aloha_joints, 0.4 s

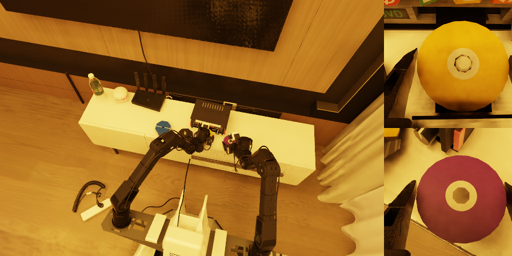R joints 23 114 -58 -47 1 -12, 484 -116 58, 72 40 -57, 49 -87 -1, 80. L joints -39 130 -88 -31 35 -5, 511 33 29, 78 -6 -62, -6 -100 2, 81. Camera -202 -51 1320, 49 12 -86, 24 -97 1
[-0.686, 2.269, -1.530, -0.536, 0.618, -0.089, 0.80, 0.395, 1.994, -1.018, -0.813, 0.020, -0.216, 0.79]

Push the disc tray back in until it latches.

[-0.689, 2.263, -1.517, -0.546, 0.619, -0.089, 0.93, 0.395, 1.994, -1.018, -0.813, 0.020, -0.216, 0.39]
